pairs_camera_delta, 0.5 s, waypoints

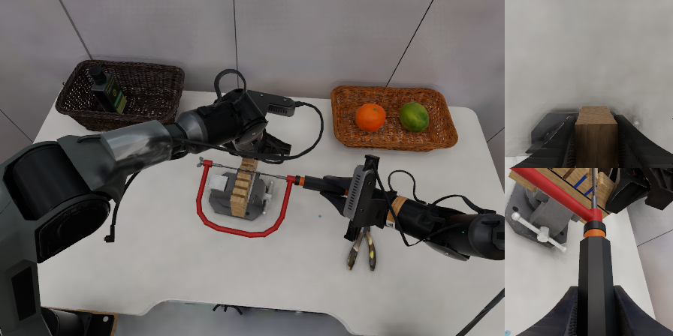R 152 37 632, -68 -29 67, 16 -95 -25, 24. L -1 -38 691, 7 18 98, 97 20 -10, 26. Camera 699, 0 -50 -86

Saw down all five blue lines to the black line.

R: position x=-27 y=+4 z=+15 rotation rx=+0.0 ry=+1.0 rz=-0.1 grip=-24 | L: position x=+0 y=+0 z=+0 grip=-26
